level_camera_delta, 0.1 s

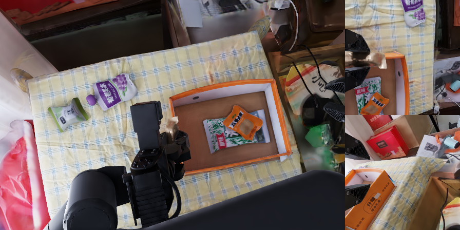R 333 790 187, -70 59 40, 16 68 -72, 45. L 0 811 105, 15 88 46, 98 -21 8, 28. Camera 935, 0 98 19, 100 0 0

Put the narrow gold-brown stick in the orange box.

R500500500500500500499 L567513502500507507497
